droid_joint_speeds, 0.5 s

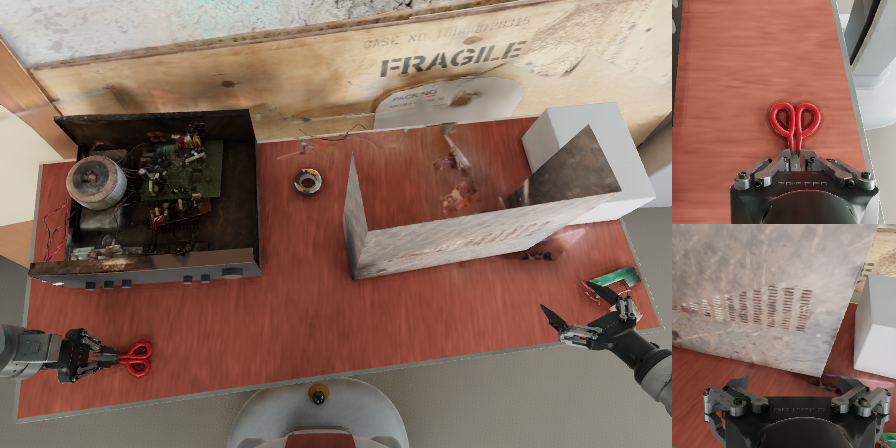R joints -108 64 84 113 14 -25 -66, 306 -453 152, 75 33 -58, 41 -91 1, 102. L joints 70 16 23 -111 -22 -6 33, 206 400 15, -1 -33 -94, -100 -1 1, 14. Camera 153 3 936, 34 -4 -94, -1 -100 4

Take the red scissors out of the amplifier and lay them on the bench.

[0.01, 0.05, -0.02, 0.01, -0.06, 0.18, 0.06, 0.00, 0.00, 0.01, 0.02, -0.01, 0.01, -0.02, -0.04, 0.68]
